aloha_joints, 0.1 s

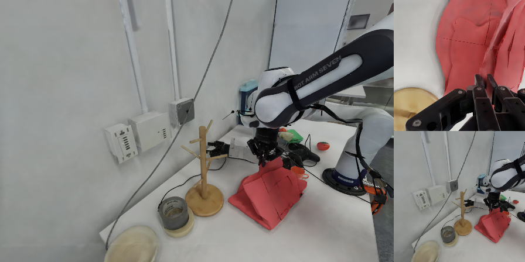R joints 21 41 -27 -95 22 130 -111, 680 -27 176, -1 -2 -100, -99 -11 1, 9. Camera 448 472 581, 70 -55 -45, -64 -77 -5
[0.369, 0.718, -0.468, -1.667, 0.386, 2.275, -1.930, 0.10]

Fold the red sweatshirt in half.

[0.335, 0.819, -0.431, -1.548, 0.415, 2.268, -1.932, 0.00]
